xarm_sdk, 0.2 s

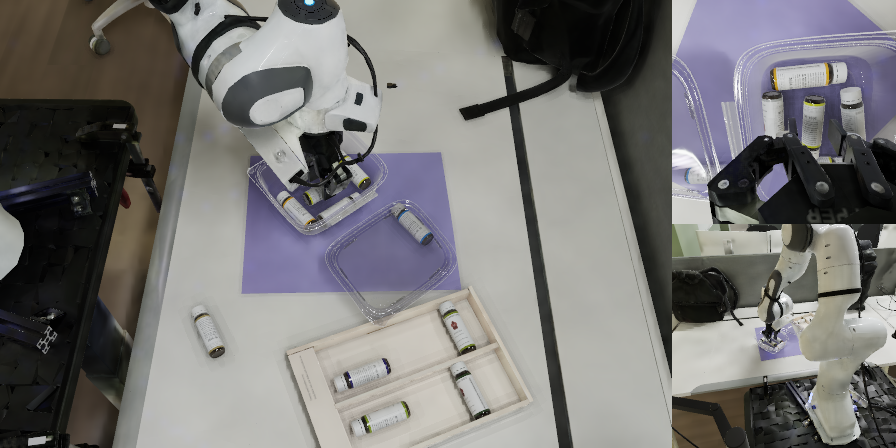R 489 144 45, 2 -1 -100, -56 82 -2, 40. Camera 525 -445 878, -1 53 -85, 100 2 0
arm.set_servo_cartesian([489.0, 143.8, 44.8, -178.6, 0.5, -145.6])
arm.set_gripper_position(383)

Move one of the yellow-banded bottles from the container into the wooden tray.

arm.set_servo_cartesian([493.9, 145.9, 46.7, -179.6, 0.0, -144.6])
arm.set_gripper_position(378)
